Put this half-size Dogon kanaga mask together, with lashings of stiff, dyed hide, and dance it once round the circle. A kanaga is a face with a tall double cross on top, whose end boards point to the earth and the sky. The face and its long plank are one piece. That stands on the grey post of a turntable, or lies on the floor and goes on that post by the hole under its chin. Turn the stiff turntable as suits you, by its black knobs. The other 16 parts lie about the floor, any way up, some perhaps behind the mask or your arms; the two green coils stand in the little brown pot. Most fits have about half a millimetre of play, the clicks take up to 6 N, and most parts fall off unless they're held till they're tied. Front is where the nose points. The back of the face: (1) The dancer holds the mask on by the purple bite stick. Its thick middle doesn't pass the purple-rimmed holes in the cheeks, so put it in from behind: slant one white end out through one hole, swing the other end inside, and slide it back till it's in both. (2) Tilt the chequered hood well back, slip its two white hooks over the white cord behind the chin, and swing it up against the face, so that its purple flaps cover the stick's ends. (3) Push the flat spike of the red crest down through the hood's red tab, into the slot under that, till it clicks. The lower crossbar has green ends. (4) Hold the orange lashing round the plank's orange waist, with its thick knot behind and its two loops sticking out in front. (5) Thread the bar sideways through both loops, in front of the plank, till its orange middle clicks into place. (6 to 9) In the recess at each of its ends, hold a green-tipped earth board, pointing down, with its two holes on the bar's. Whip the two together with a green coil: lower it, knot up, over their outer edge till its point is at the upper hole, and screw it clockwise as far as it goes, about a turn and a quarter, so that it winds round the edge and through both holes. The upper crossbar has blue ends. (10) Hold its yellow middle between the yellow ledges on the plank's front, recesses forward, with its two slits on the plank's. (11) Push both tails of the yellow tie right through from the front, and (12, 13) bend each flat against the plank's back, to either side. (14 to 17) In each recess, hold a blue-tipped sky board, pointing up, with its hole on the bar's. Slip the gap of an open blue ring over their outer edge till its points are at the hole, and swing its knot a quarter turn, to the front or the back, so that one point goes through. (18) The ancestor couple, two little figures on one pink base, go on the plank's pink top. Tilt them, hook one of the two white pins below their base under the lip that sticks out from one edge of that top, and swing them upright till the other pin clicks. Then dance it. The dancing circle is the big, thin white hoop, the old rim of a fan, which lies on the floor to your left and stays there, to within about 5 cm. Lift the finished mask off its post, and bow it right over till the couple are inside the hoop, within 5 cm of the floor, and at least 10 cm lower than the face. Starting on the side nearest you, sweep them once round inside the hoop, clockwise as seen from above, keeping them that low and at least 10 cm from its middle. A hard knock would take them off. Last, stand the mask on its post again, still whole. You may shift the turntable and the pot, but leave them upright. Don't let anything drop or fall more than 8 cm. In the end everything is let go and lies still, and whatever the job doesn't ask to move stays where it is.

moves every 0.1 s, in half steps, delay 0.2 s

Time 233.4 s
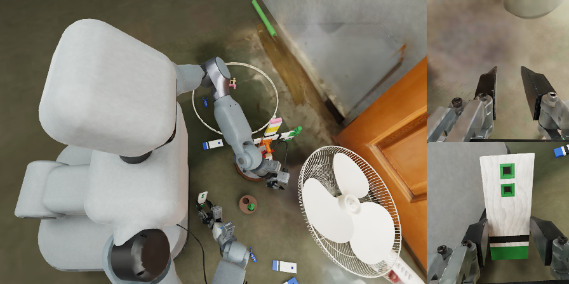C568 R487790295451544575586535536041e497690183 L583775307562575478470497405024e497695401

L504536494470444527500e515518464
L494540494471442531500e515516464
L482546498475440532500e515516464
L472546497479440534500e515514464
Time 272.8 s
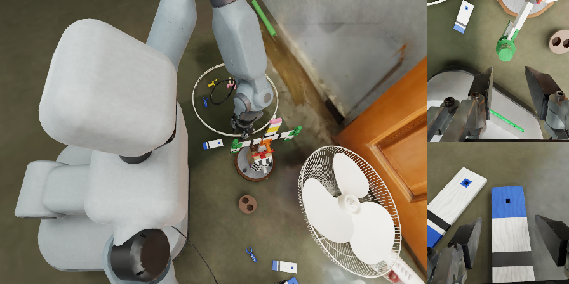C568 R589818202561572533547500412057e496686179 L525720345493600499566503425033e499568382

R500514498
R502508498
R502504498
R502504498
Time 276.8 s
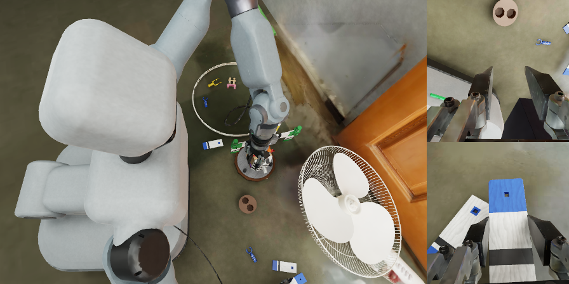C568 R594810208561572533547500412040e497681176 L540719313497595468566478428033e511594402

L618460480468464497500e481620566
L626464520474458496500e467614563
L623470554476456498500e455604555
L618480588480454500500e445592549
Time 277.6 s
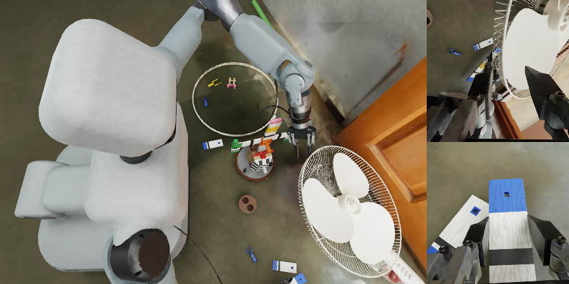C568 R594810208561572533547500412040e497681176 L584707324528578444589457484033e498635426

L536510611496470504500e454526517
L526508588498478502500e464516511
L511508554500486502500e480508506
L504504520e494504502
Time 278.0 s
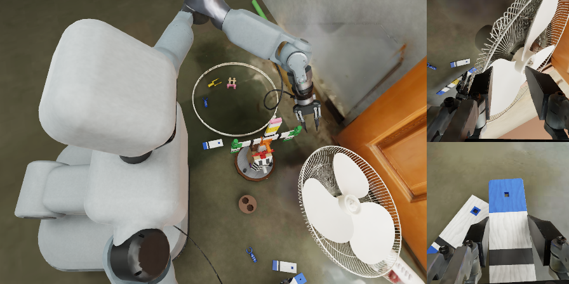C568 R594810208561572533547500412040e497681176 L594708349539577451591458507033e487642431

L502504504
hold
hold
hold
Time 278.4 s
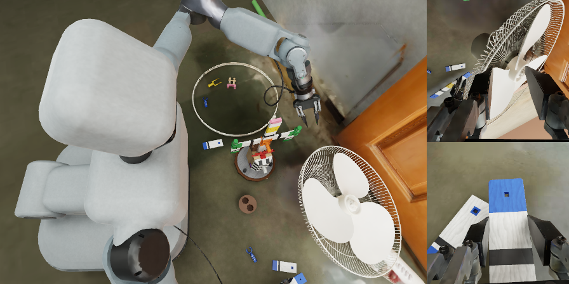C568 R594810208561572533547500412040e497681176 L595708353541578452590459511033e485643431

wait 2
L500500500e500500500
L498500496498500502500e500502500
L498502490494498504500e502504500
L498502484490496504500e502506500
L498504482486496506500e500508500
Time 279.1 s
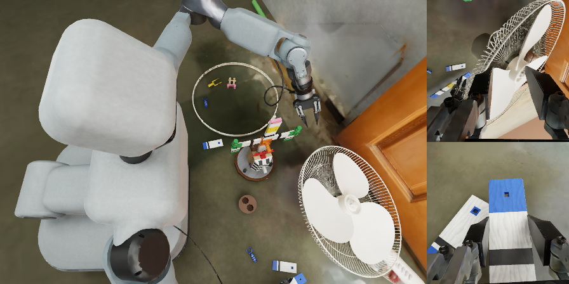C568 R594810208561572533547500412040e497681176 L595709353541578452591460512033e485644431

L498502478484494508500e502510498
L500502476482492508500e502512498
L497502472478492508500e502514498
L499502472476490510500e502516498
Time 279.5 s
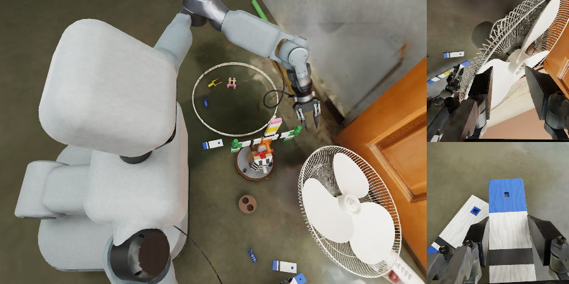C568 R594810208561572533547500412040e497681176 L594709348539574445592466519033e486645431

L501502470474488512500e504518496
L501500470472488515500e504518496
L503500472470486517500e502520496
L508498474468482517500e502524496
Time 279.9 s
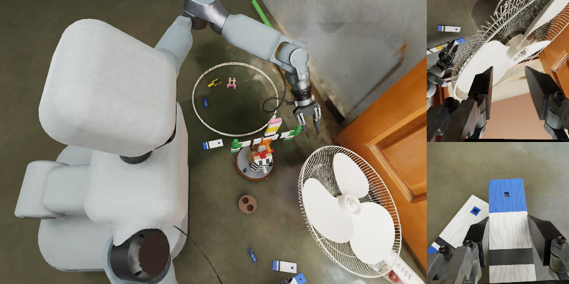C568 R594810208561572533547500412040e497681176 L594709341537566435593479531033e486649430

L510498478466482519500e500526496
L512498482466480521500e500526496
L518498486464478523500e498528494
L518500490462476523500e496530494
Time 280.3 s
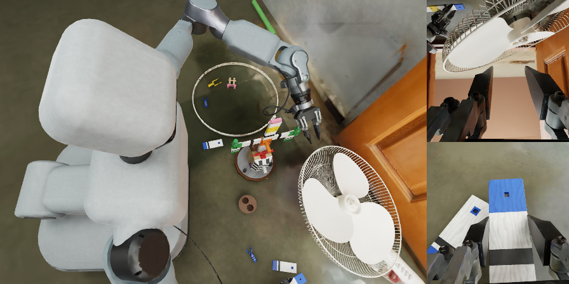C568 R594810208561572533547500412040e497681176 L595708336538554425589500545033e486653430

L524504500462474525500e494532494
L524506506462474527500e492532494
L528508513461472529500e492532494
L530514523461470529500e488534494
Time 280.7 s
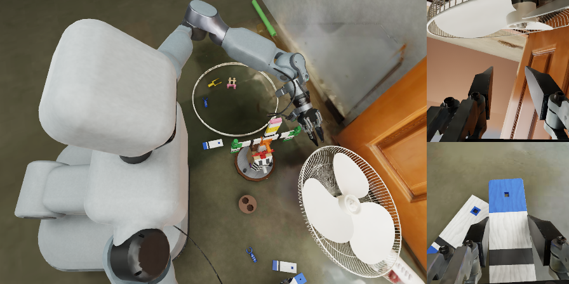C568 R594810208561572533547500412040e497681176 L599707333544539419577530556033e485660429

L531522531461468531500e484536492
L531528539459466533500e482536492
L529538549459466533500e480534492
L527546558461466535500e478534492
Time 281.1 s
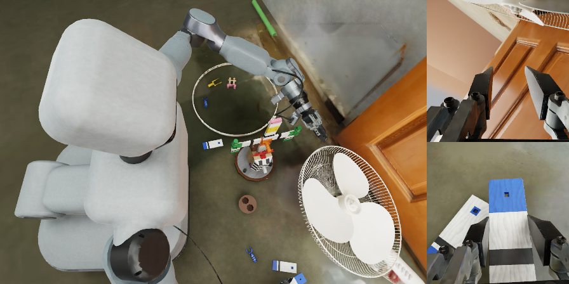C568 R594810208561572533547500412040e497681176 L606709338555525420554562557033e482667427

L525554568461464537500e476534492
L519560574459464535500e472534493
L511572580459464537500e470534491
L504582586459462539500e466532491
